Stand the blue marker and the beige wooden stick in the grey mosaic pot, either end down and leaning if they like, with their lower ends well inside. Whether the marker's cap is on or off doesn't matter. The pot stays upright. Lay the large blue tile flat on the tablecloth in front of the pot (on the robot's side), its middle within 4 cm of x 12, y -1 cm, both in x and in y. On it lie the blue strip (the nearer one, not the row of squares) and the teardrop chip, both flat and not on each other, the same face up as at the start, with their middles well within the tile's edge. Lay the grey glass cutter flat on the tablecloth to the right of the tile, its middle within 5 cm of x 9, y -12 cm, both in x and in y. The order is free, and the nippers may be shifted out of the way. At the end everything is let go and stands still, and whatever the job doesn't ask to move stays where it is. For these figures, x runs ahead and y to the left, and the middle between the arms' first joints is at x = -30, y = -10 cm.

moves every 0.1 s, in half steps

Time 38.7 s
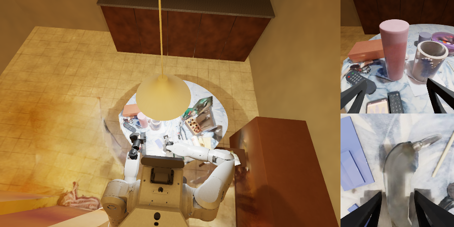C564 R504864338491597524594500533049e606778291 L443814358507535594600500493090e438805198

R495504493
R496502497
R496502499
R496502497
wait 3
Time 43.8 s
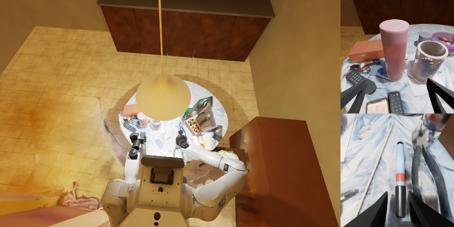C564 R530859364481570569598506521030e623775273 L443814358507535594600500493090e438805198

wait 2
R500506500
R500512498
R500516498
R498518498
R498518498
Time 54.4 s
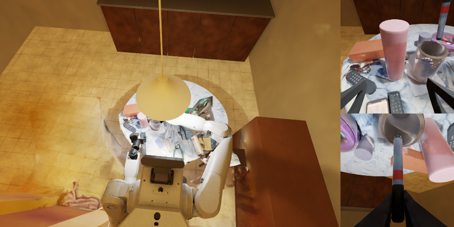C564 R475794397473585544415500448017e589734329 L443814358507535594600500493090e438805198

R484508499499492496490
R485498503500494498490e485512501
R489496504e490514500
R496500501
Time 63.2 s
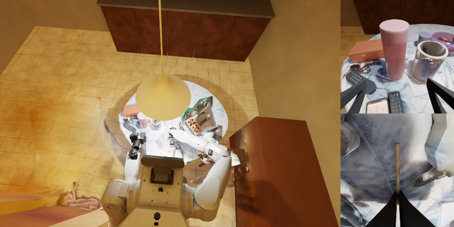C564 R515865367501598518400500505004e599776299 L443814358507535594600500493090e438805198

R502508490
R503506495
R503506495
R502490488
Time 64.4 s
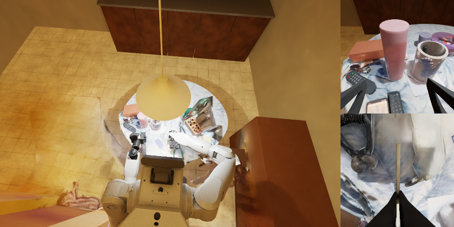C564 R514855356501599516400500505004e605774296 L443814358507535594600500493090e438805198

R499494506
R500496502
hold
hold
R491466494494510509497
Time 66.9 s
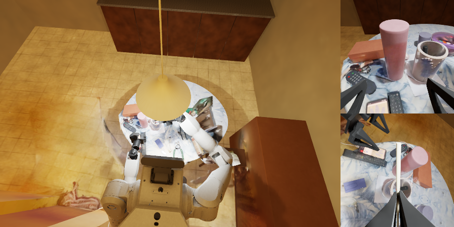C564 R486784371428568508474462589004e600780294 L443814358507535594600500493090e438805198

R460474537483526525497
R460480537484526527497
R462486537484526527497
R462494535482524527497
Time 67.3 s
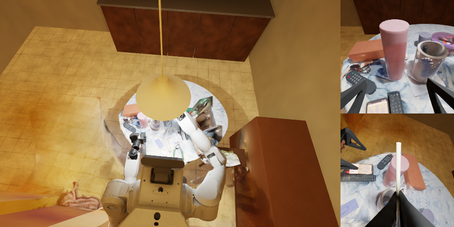C564 R480779380419556517499469595004e591786293 L443814358507535594600500493090e438805198

R461496533482524527497
R463500533482526527497
R466504530482526527497
R468510526483526525497
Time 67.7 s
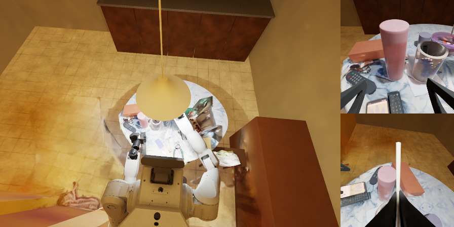C564 R475778389414541530525483595004e578794289 L443814358507535594600500493090e438805198

R469510522483526525497
R472510517484524527497e419544456
R475508511484524529497
R482540500488514518497
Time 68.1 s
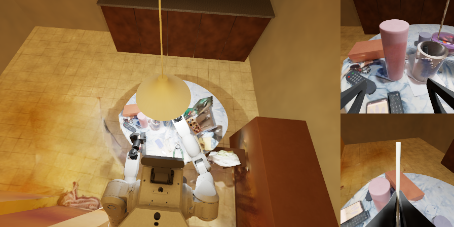C564 R472779395415530543544498590004e565802282 L443814358507535594600500493090e438805198

R486568489495502507497
R496566491
R509566498
R508570500
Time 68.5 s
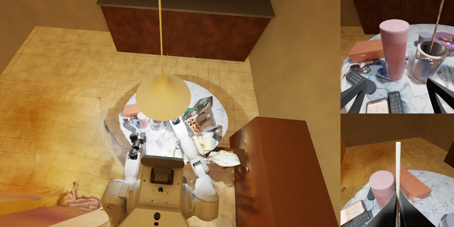C564 R470790393414529542544501590004e563804277 L443814358507535594600500493090e438805198

R507568497
R505574495
R504576493
R503574495
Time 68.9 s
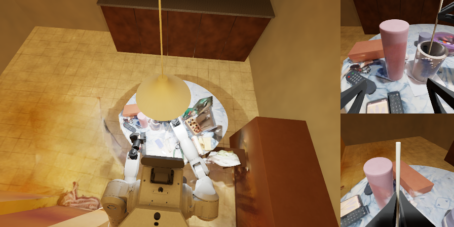C564 R471802393414528542544500590004e563806273 L443814358507535594600500493090e438805198

R505562497
R504548499
R502538498
R502530498
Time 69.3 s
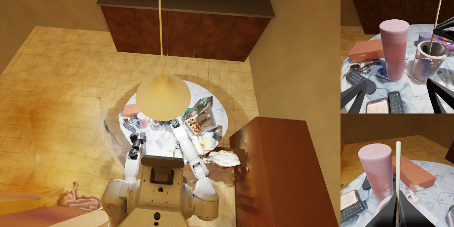C564 R472812393414529542544500590004e563807271 L443814358507535594600500493090e438805198

R501526496
R500522498
R500518498
R498518498
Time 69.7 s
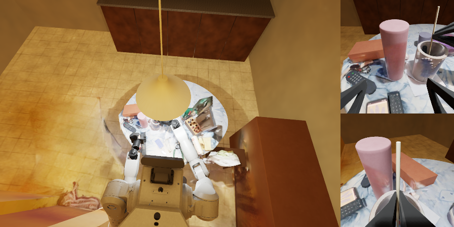C564 R473816393414529542544500590004e563807271 L443814358507535594600500493090e438805198

R498518498
R498518498
R498512498
R498504498500500500527
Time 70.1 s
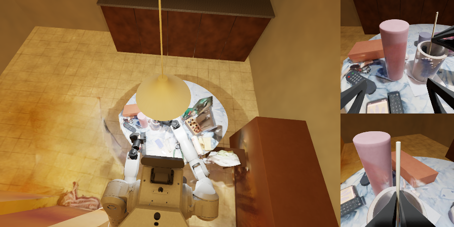C564 R473819393414529542544501590007e563807270 L443814358507535594600500493090e438805198

R496500497500500500527
R496500497500500500521
R496502497
hold
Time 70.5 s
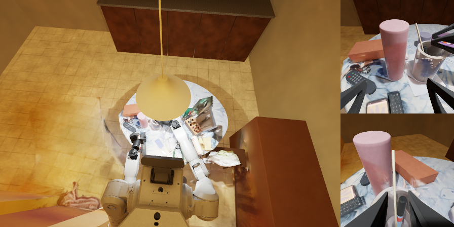C564 R473819393414529542544500590030e563807270 L443814358507535594600500493090e438805198

hold
hold
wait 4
R525488487503494495500 L479500504500490500500
R548476473504488489500 L460500506500482500500
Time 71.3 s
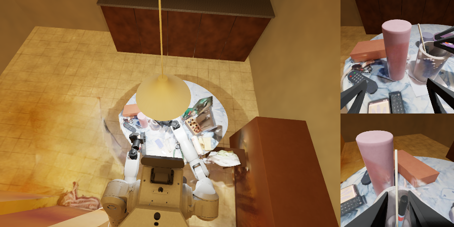C564 R473818390413530539541499591030e565807270 L441814358503534594600501496090e439805199

R570468467507484485500 L449500508500478500500
R557484489504492489500 L472500507500486498500e498502508
R538498481505486485500 L462502505500482498500e498504508
R519502465508476479500 L440502504500474500500
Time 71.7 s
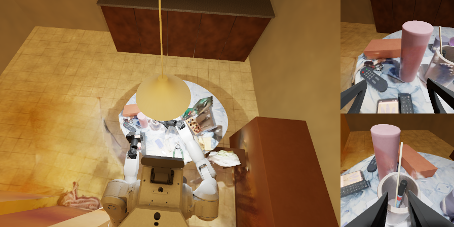C564 R482817385413538531531492595030e576804270 L432814359490535593599500510090e442806200

R507508454511470476500 L424500503500466500500
R510512469513474476500 L429498500500466498500
R503516472513474476500 L464500499500480498500e492504509
R496518467511472476500 L492502500e463502501
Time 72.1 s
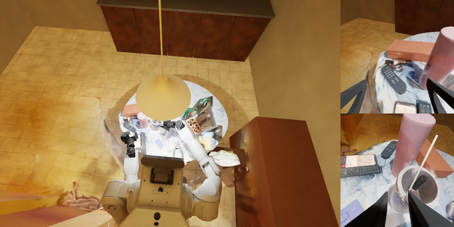C564 R482821376416551518509482598030e584801274 L421814359473535590596499530090e447807202

R493522464511470476500 L504502503
R492520466513472476500 L494502501
R496518471513472476500
R494518466511472476500 Le474498497
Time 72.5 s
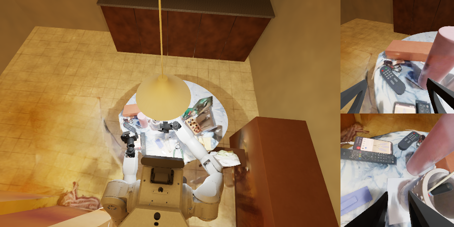C564 R480827368424564505485475596030e587797279 L420814359473534590596500529090e442807202

R492518470511472476500 Le468498498
R489518471513472476500
R487520475513472476500 L494500499
R485520475511472478500
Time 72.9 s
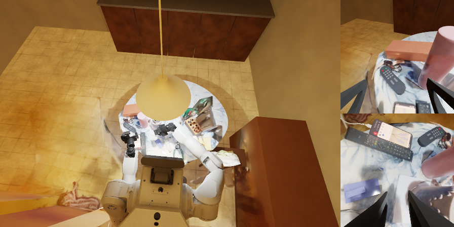C564 R478832361435576497465473590030e588794284 L420814359473534590596500529090e439807202

R483516482511472478500
R480512486512472478500
R477512491512470478500 Le480498498
R477512491511470478500 Le478498500
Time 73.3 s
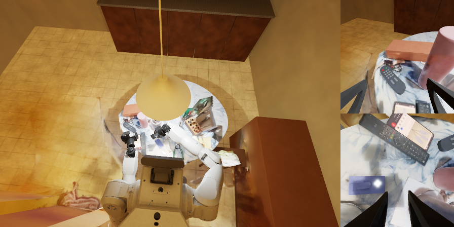C564 R474838356451587490441475577030e584790291 L420814359473534590596500529090e438807202

R476512495511472476500
R476512495513472476500
R472512497512472478500
R472514497511472478500
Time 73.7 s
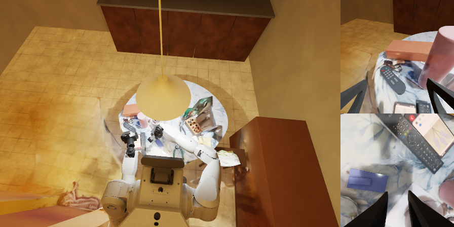C564 R471842354467594490425481563030e579787298 L420814359473534590596500529090e437807202

R472514499511470478500
R472514499511470478500
R472512499511472476500
R472514497511472476500
